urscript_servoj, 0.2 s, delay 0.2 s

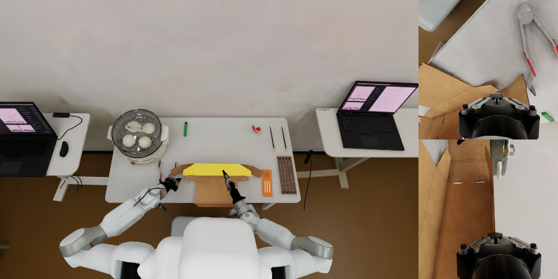R joints -53 39 -39 98 -40 -26 38, 462 -86 145, 89 45 0, 0 -1 100, 3. L joints 49 -29 21 -107 132 -25 3, 435 165 57, 53 -42 -74, 62 78 0, 0. Camera 58 -16 1413, 43 1 -90, 3 -100 0
servoj([-0.9212, 0.6774, -0.6721, 1.7146, -0.7059, -0.4492, 0.6624]) # right
rq_move(248) # right
servoj([0.8571, -0.5075, 0.3654, -1.8748, 2.2965, -0.4308, 0.0588]) # left
rq_move(255) # left

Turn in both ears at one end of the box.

rq_move(255) # right
servoj([0.8398, -0.6213, 0.4101, -1.7467, 2.3633, -0.4060, 0.0616]) # left
